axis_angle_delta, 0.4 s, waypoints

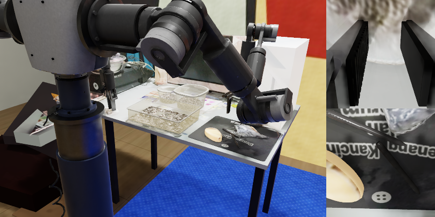R 455 -421 94, -4 2 -100, -3 -100 -2, 74. L 369 198 23, 8 -2 -100, 29 96 1, 23. Camera -541 -698 539, 78 50 -39, 54 -84 0

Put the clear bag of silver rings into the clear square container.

right position: -0.1 0.3 0.0; rotation: 0.29 0.96 0.00 0.1
left position: -2.5 0.1 -0.2; rotation: 0.08 0.96 0.27 0.7; gripper: 2.4
